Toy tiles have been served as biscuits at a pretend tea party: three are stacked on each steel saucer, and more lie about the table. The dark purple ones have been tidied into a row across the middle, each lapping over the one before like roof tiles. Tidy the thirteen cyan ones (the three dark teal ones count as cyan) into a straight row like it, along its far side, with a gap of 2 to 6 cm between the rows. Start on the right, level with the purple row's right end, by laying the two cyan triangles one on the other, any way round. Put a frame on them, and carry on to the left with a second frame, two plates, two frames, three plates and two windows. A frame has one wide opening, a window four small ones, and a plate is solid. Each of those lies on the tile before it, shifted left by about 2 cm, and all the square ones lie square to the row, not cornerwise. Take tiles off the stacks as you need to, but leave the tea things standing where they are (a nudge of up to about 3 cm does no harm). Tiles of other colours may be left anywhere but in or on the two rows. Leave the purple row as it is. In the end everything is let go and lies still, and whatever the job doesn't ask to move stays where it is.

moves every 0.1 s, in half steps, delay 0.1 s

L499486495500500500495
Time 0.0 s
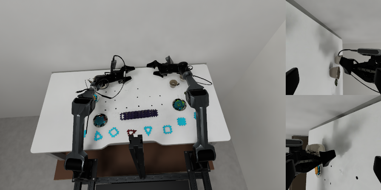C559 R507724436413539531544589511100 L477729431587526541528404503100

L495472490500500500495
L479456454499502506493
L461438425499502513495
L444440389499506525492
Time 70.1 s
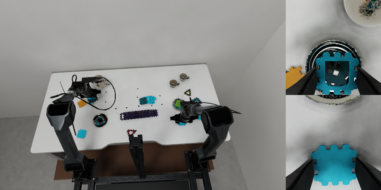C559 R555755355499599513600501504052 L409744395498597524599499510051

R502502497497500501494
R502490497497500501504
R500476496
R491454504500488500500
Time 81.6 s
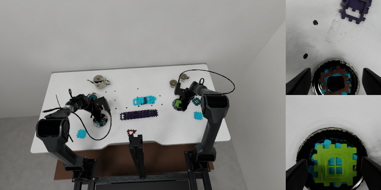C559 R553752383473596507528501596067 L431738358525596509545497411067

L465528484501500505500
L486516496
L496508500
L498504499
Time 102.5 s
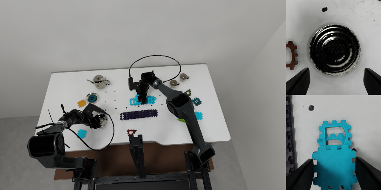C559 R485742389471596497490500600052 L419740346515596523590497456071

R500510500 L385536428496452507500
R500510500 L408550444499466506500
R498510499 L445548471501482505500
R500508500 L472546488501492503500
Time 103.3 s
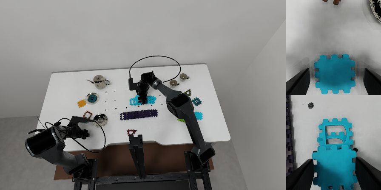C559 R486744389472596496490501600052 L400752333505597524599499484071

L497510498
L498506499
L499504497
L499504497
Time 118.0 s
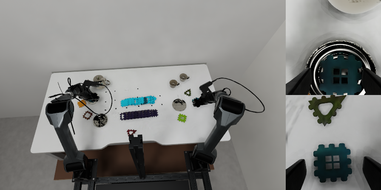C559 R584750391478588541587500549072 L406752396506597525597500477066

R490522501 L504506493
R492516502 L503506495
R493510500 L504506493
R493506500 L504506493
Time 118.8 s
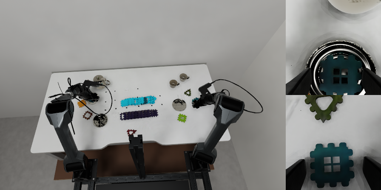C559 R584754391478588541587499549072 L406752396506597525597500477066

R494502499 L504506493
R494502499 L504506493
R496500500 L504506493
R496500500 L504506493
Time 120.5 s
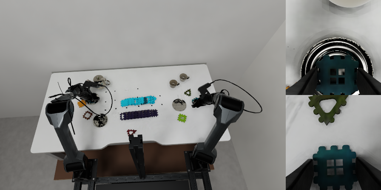C559 R583754391476588542587501549052 L408752393508597521596498473051

R505504499498502499493 L590418491521582496490
R504488498 L611428490525596494490
R504474498 L619438485524600491490
R504462498 L621448482522600487490
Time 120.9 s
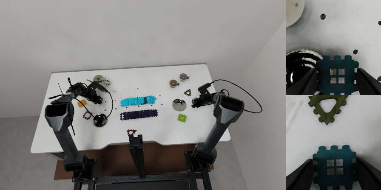C559 R583754391476588541587501549052 L422745389521596519575496434051

R502448501 L621454482520600486490
R500452507 L607460490517588487490
R502458513507500500490 L593468498516576489490
R503466514508500498490 L563482508514548492490
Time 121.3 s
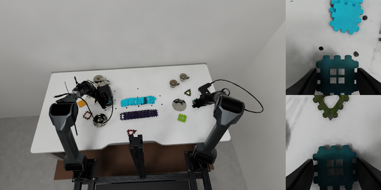C559 R583752389476590537587503549052 L440743384537593507530495405051

R504468516508500498490 L542492516512526496490
R504470516507500500490 L520488521511510497490
R505470515507502500490 L509480524511502497490
R503476511507500500490 L502472527513500498490
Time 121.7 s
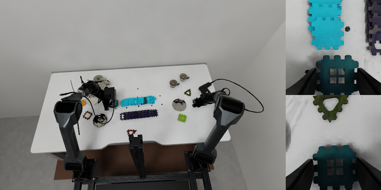C559 R583750389476589539587502549052 L447745382540592500514494401051

R502486508 L501470526513500498490
R500494504 L501472526512500500490
R501498503 L501472526512498500490
L500474523510498499490
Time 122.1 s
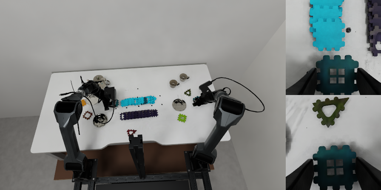C559 R583748390476588540587501549052 L447745383541591501514496401051

L498480515507500500490
L498484511
L499490506
L499496502
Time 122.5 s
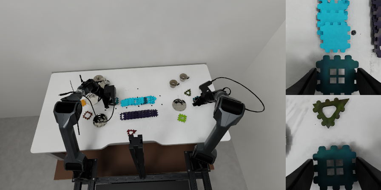C559 R583748391476588541587501549052 L447742385541591504514499401051

hold
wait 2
L523508505
L547518507
L560530508
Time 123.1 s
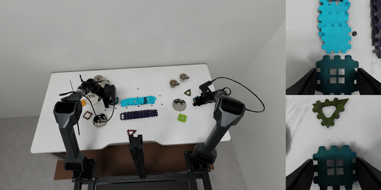C559 R583748391476588541587501549052 L448742386541591506513500401051

L561546507497502501490
R491492499500498500490 L539550505
R481484500500494500490 L520546502
R444476499500484500490 L506538501
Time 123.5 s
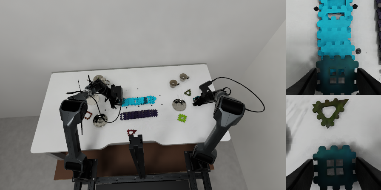C559 R583748391476588541587501549052 L457747387541591505511501401051

R412474498498474499490 L503532499
R372476495498464499490 L502526497
R348480492497458501490 L503526495
R335486491497454501490 L501522494497500501517
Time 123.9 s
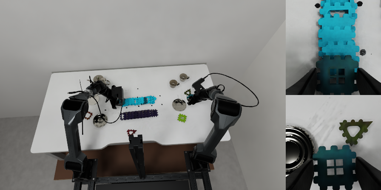C559 R569743391471588538579499562052 L457749388541591506513501401051

R331488489497454501490 L502520492497500501517
R332488492498454499490 L501520491496500500510
R335492494498456499490 L502520489
R334498493497456498490 L500506488
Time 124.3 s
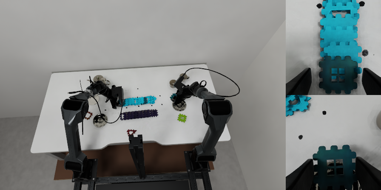C559 R540739390461587529559499581052 L457750389541591507513502401067

R336504489497456498490 L500494488
R336506489497454498490 L479468480495496501500
R336508489497454498490 L457442474496494502500
R336508489497454498490 L413436459496478507500
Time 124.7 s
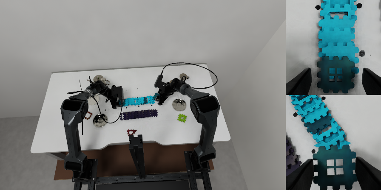C559 R512738390455587518536499593052 L457747387541591506513501401067

R337510488496456495490 L373446451495462509500
R340512487496456495490 L349464444491446511500
R342514486498456496490 L344474445492438514500
R364518485498460496490 L341480446492432514500
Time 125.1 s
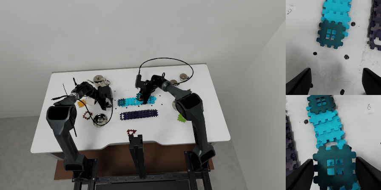C559 R484737389451587506510499600052 L438737379536592512534499406067

R383522485498466496490 L341482446492428514500
R421530487496480495490 L341484446490430513500
R454536491496490495490 L344486445490434513500
R481532493496498495490 L361490448491448511500
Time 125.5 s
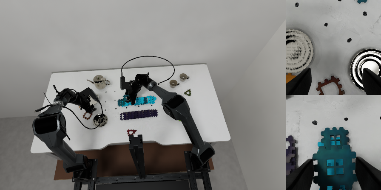C559 R465739387451587496491499600052 L412733371524595520568498427067

R492522498 L377494451491458506500
R497514498 L411498462492474505500
R497510498 L439500470493484503500
R498512496 L470500480496494502500
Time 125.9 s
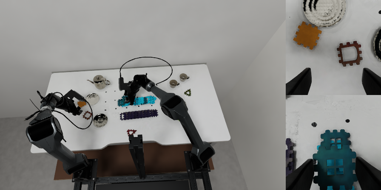C559 R464741387452588495490500600052 L393731364515596522584500445067

R498514496 L488498488
R499512497 L495498492
R499508497 L498500492
L498500492
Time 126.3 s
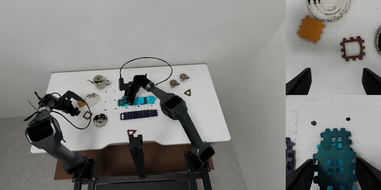C559 R464743387453588495491501600052 L391731364514597522585500447067

L498500492
L498502492
L499502495
L500502496
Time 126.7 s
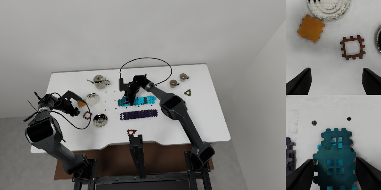C559 R464743387453588495491501600052 L391731363513597522584500446067

hold
hold
hold
hold
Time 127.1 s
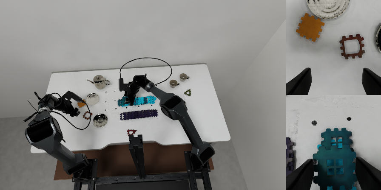C559 R464743387453588495491501600052 L391731363513597521584500446067

hold
R482502499
R463504499
R445508495503500499490
R436512489
R445516490
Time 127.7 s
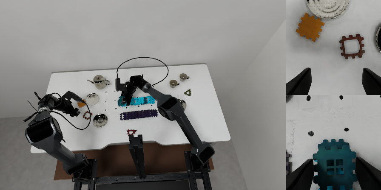C559 R457743387453588497491499600052 L391731363513597521584500446067

R459518494
R479524496
R495526501
R502524504
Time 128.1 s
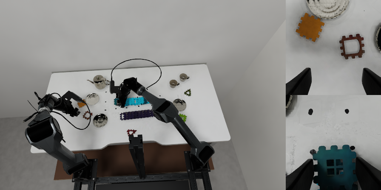C559 R450747385454588495490500599052 L391731363513597521584500446067

R501518505
R501514505
R501516505
R500514504502500501517
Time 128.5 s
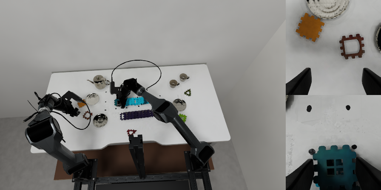C559 R450749385454589495490500600052 L391731363513597521584500446067

R500510504500500500517
R501508503500500500511
R501504503
hold
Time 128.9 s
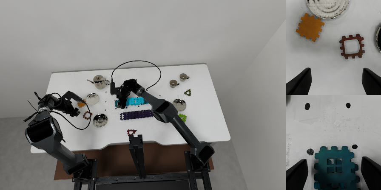C559 R450751386454589495490500600068 L391731363513597521584500446067

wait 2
R502486501
R502472501
R534448502
R564428502501504498500
R614430506502512497500
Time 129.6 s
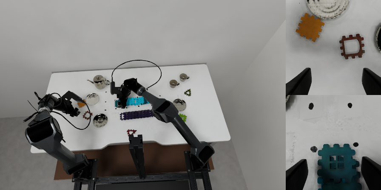C559 R453747384456589494490502599068 L391731363513597521584500446067

R643438512503520495500
R663454512504528493500
R669466511503530490500
R672474509503532488500
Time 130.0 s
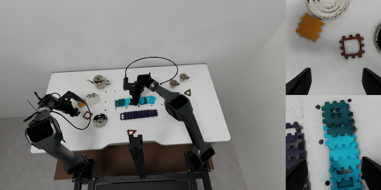C559 R477738385459591498501503600068 L391731363513597521584500446067

R672478509504532486500
R675482508502532485500
R676484506502530485500
R661486504500526488500
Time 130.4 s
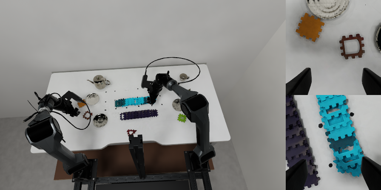C559 R505734386467594504519502598068 L391731363513597521584500446067

R648490503500522488500
R609492501500512493500
R576494497500506496500
R541496494
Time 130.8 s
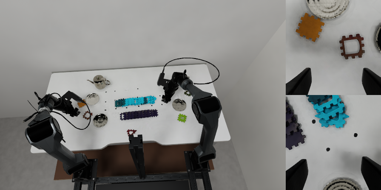C559 R528733387473596508531501595068 L391731363513597521584500446067

R518498494
R506498494
R502498492
R504498493
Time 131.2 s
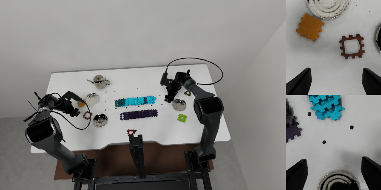C559 R531733388473596509532500595068 L391731363513597521584500446067

R504498493
R503498495
R502498497
hold
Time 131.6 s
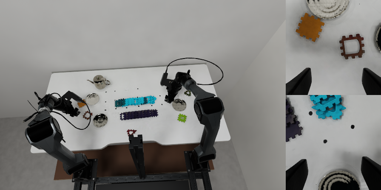C559 R531732387473596509531500595068 L391731363513597521584500446067

hold
hold
hold
hold
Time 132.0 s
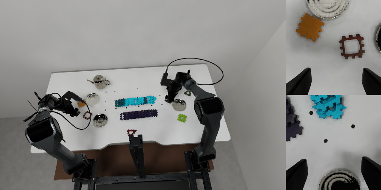C559 R531732387473596508531501595068 L391731363513597521584500446067

hold
hold
hold
hold
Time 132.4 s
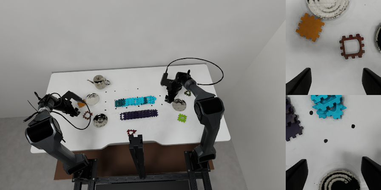C559 R531732387473596508531501595068 L391731363513597521584500446067

hold
hold
hold
hold
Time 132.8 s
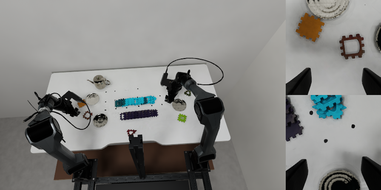C559 R531732387473596508531501595068 L391731363513597521584500446067

done
